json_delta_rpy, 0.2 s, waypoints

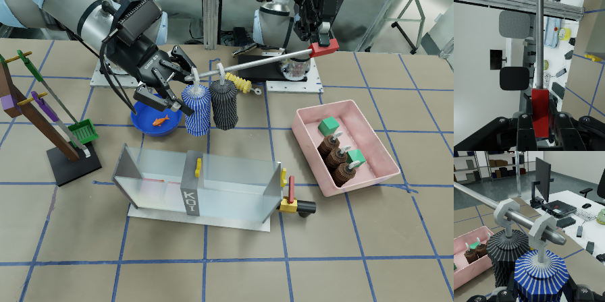R 547 -25 420, 39 79 -47, 90 -44 0, 53. L 459 214 494, 94 10 -34, -33 -11 -94, 20. Camera 874 6 796, -50 7 -87, 2 100 7

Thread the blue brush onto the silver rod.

{"right": {"position": {"x": -4.0, "y": 12.2, "z": 1.1}, "grip": 0.15}, "left": {"position": {"x": 0.0, "y": 0.0, "z": -0.1}, "grip": 0.01}}
